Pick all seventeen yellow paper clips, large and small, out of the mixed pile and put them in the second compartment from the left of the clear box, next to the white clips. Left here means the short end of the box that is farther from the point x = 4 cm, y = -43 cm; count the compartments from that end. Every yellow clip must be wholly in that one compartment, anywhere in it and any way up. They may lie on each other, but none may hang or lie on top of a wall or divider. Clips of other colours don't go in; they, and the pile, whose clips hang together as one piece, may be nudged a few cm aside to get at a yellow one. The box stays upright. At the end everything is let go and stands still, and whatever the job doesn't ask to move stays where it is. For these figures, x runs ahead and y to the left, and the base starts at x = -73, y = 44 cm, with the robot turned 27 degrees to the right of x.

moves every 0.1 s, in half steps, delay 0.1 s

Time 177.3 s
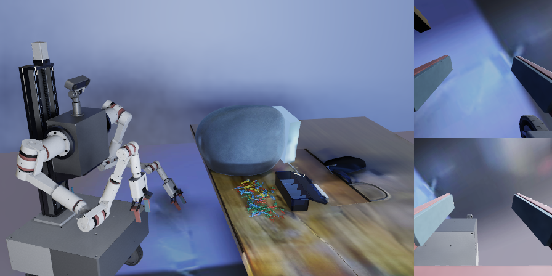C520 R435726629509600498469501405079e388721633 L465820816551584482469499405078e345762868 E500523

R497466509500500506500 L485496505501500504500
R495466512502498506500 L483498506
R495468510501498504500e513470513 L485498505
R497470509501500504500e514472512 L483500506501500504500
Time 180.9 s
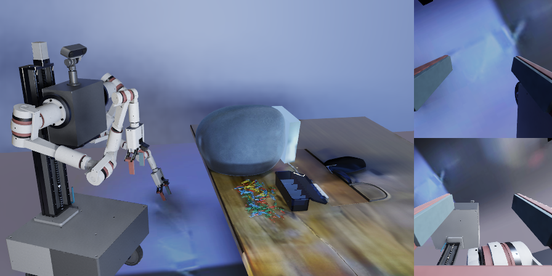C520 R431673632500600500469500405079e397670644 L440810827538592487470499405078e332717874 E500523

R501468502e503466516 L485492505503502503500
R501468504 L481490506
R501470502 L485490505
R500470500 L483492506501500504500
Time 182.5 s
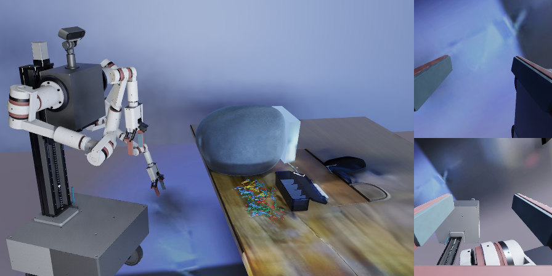C520 R431652632500600500469500405079e398649648 L430804832532594489470499405078e330695875 E500523

R500484500 L490494503
R500486500 L490496501
R500488500 L492496501
R500488500 L492498501
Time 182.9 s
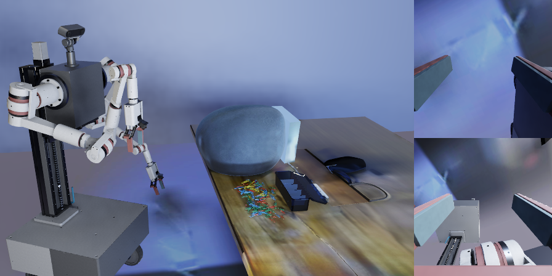C520 R431649632500600500469500405079e398646648 L428803833531594489470499405078e330692875 E500523

R500490500 L492498502501502504500
R500490500 L492498502
R500490500e502486512 L494498500
R500490500e502486514 L492498501
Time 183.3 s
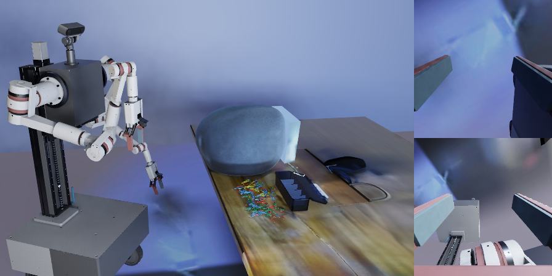C520 R431647632500600500469500405079e398644648 L427802833530595489470498405078e330691875 E500523

R501490502 L492496501
R500490500 L492498501
R500490500 L492498501
R501490502 L494498500
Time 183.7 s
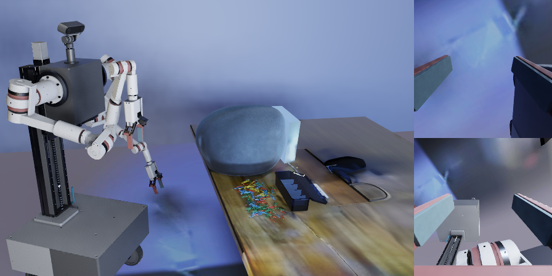C520 R431646632500600500470500405079e398643649 L427801833530595489470499405078e330689875 E500523

R500490500 L494498500503500501500
R500490500 L492498501
R500494500 L494500500
L496500499
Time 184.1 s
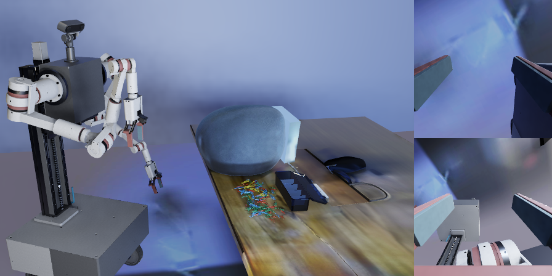C520 R431644632500600500470500405079e398641649 L426801834530595490470500405078e329687874 E500523

hold
L496502499
L496502499
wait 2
B505499504
B510498508
B515497510
B518497513
B519496514
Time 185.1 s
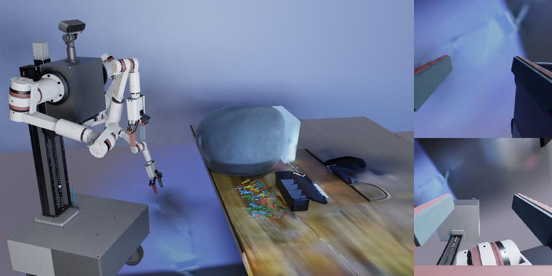C520 R433644633500600500470500404079e400641649 L426801835530595491470500404078e329687874 E500523

B519496515
B519496515
B519496515
B520495515
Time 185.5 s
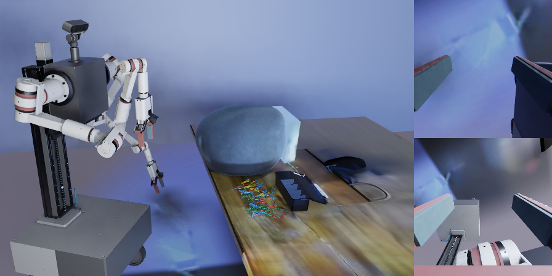C520 R442644634500600500473500404079e408641649 L429801835530595492473500404078e331687871 E500523

B520495515
B520495514
B519496514
B519496515
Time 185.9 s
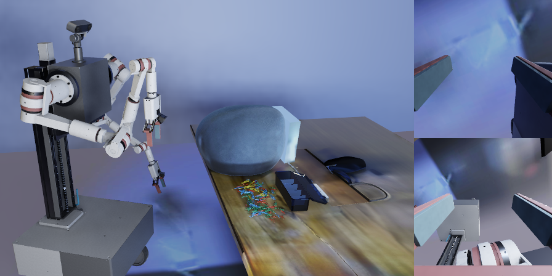C520 R449644635500600500476500403079e415641650 L431801836530595492476500403078e332687870 E500523

B519496515
B519495515
B519495515
B519495515
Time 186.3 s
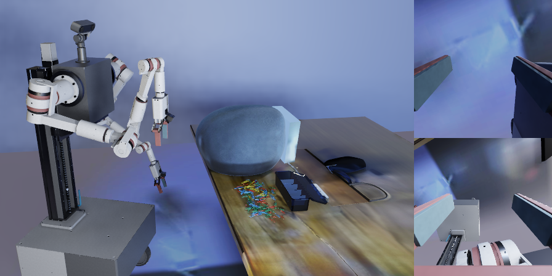C520 R458644636500600500479500402079e423641650 L433801837530595493479500402078e333687867 E500523

B519496515
B520496515
B520496515
B520495515
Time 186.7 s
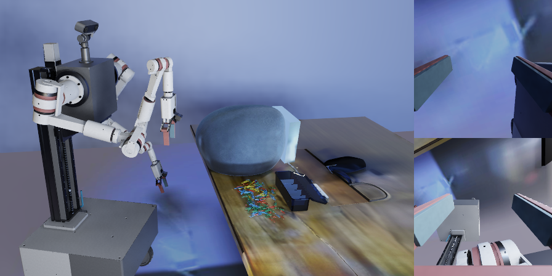C520 R465644638500600500482500402079e431641651 L435801837530595494482500402078e334687865 E500523

B519495515
B519495515
B519496515
B519496515
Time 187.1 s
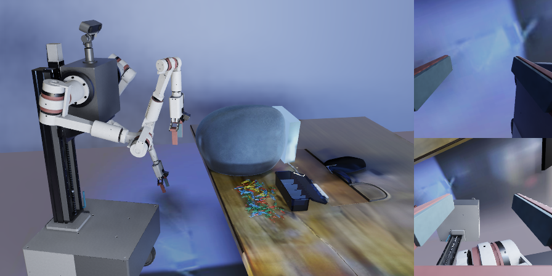C520 R472644639500600500484500401079e437641651 L437801838531595495484500401078e336687863 E500523

B519496514
B519496514
B519496515
B519496515
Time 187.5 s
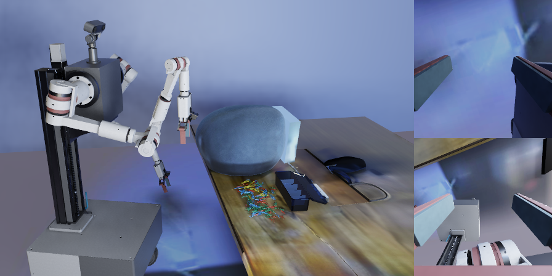C520 R481644642500600500487500401079e445641652 L439801839531595496487500401078e337687861 E500523

B519496515
B519496515
B520496515
B520496515
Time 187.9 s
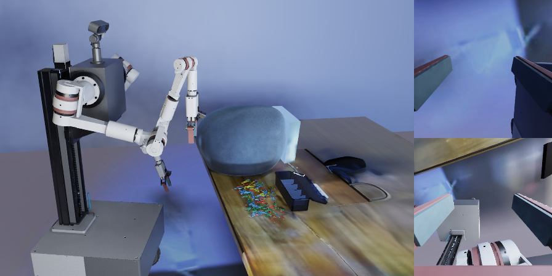C520 R488644644500600500490500400079e453641653 L441801840531595497490500401078e339687859 E500523

B520496515
B520496515
B519496515
B519497515
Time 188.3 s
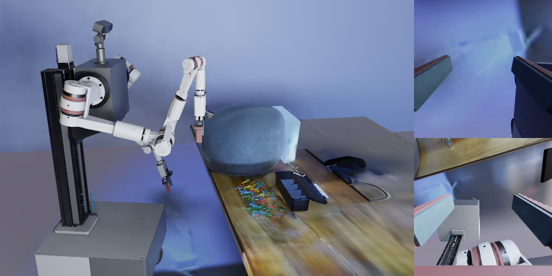C520 R496644646500600500493500400079e460641654 L444801841531595498493500400078e340687857 E500523

B519497515
B519497515
B520498515
B520498514
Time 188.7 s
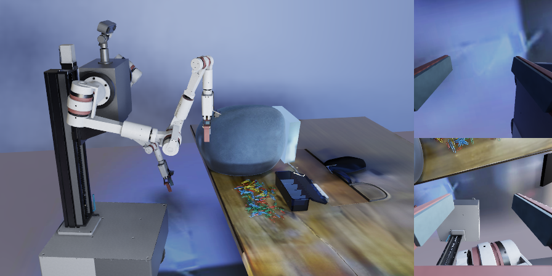C520 R503644648500600500496500400079e467641656 L445801841531595499496500400078e342687855 E500523

B520498515
B520498515
B520498515
B520498515
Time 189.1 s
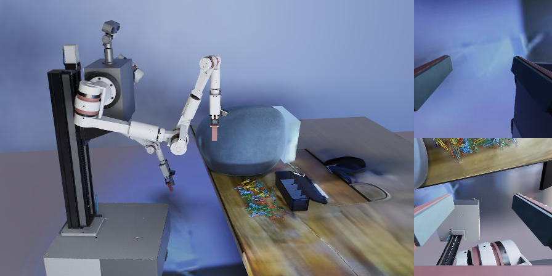C520 R511644651500600500499500400079e474641658 L447801843531595499498500400078e344687853 E500523

B520498515
B519498515
B519498515
B519498515
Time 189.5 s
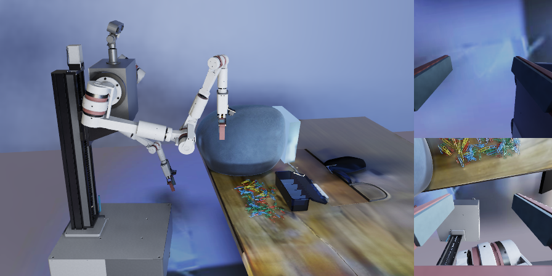C520 R518644654500600500501500400079e482641660 L449801844531595500501500400078e345687851 E500523

B520497515
B520497514
B520497514
B520498515
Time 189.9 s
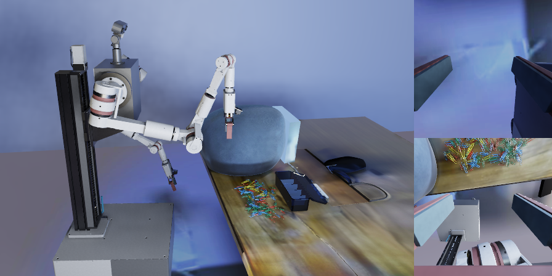C520 R525644657500600500504500400079e489641662 L451801845531595501504500400078e347687849 E500523

B520498515
B520498515
B520498515
B520498515
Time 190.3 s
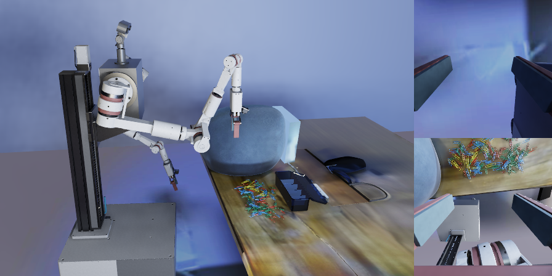C520 R533644661500600500507500400079e496641664 L453801846531595502507500400078e349687848 E500523

B520498515
B520498515
B519497515
B519497514
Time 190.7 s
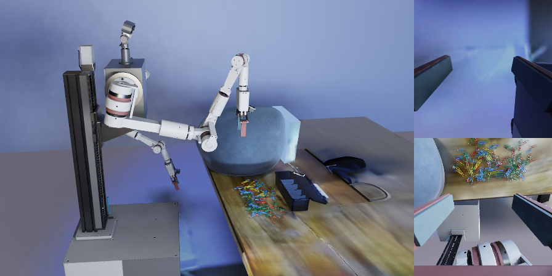C520 R539644664500600500510500400079e502641666 L455801847531595503509500400078e350687846 E500523

B519497515
B520498515
B520498515
B520498515
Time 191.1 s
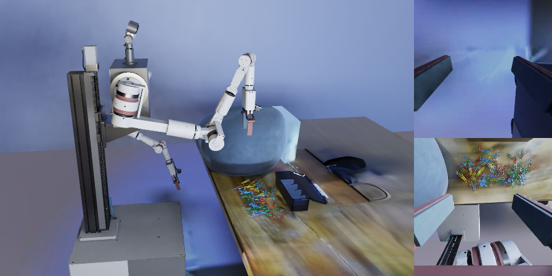C520 R546644668500600500513500401079e509641669 L457801849531595504513500401078e352687844 E500523

B520498515
B520497515
B520497515
B520497515
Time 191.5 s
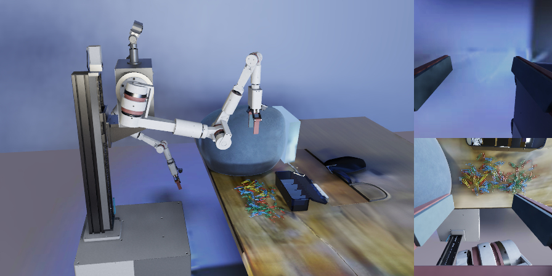C520 R553644672500600500515500401079e516641672 L458801850531595505515500401078e354687843 E500523

B520498515
B515498510
B510499507
B505500503
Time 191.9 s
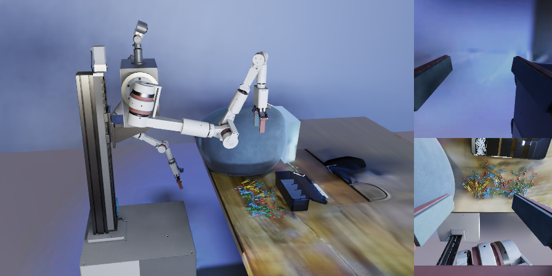C520 R560644676500600500518500402079e522641675 L460801851531595505518500402078e356687841 E500523

hold
hold
hold
R496510497500500500460
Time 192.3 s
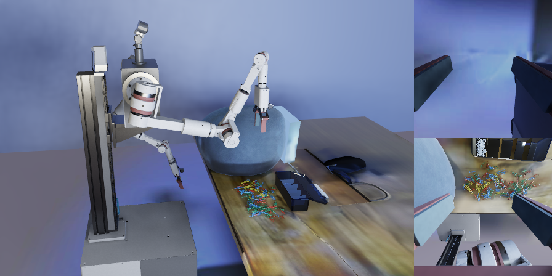C520 R560644676500600500518500402079e523641675 L460801852531595506518500402078e357687841 E500523

R492520497500502500460
R490524498500502500460
R490526498500500498471
R491526496500500498487
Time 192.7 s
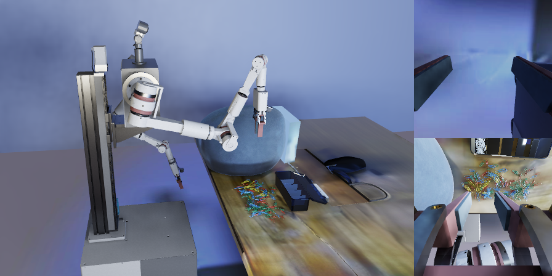C520 R559648676500600500517500402030e521645675 L460801852531595506518500402078e356687841 E500523

R491526496
R491526496500500498500
R490524498
R490522498500502498500
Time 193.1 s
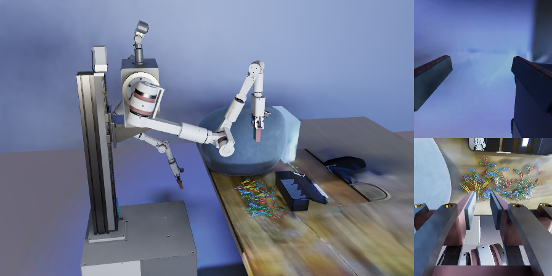C520 R557653675502600500517500401022e519650675 L460801852531595506518500402078e356687841 E500523

R491524496
R490526498
R490526498500500498500
R490524498
